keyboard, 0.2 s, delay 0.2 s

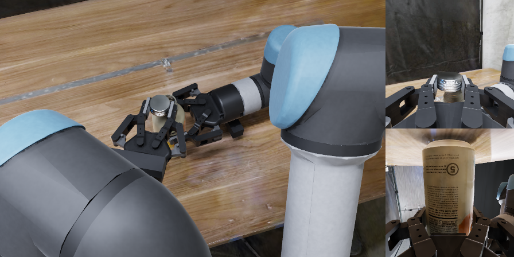R -49 816 479, -92 0 -40, 40 0 -92, 63. L -61 714 451, 19 1 98, 98 0 -19, 35. Camera 916, 0 87 50, 100 0 0

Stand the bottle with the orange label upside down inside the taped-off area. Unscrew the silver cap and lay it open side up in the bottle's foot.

R> x40 L> a15 s20 e5 x35
